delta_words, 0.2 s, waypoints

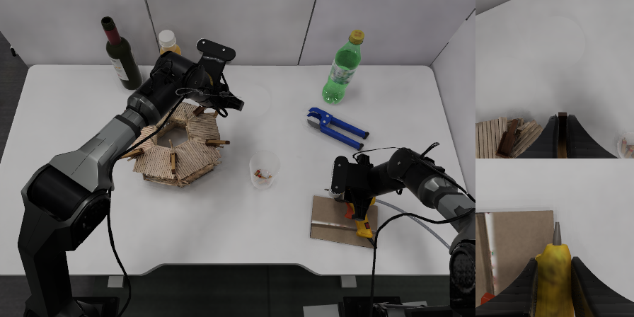R 244 789 276, -31 94 12, 21 -5 98, 23. L -33 671 454, 27 89 37, 87 -6 -48, 6. Camera 859, 0 91 42, 100 0 0

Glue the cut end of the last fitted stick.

R right 3 down 10 near 12 tipnear 3 ccw 2 tipright 1 close 23 L left 23 down 1 away 17 tipaway 1 cw 10 tipleft 5 close 6
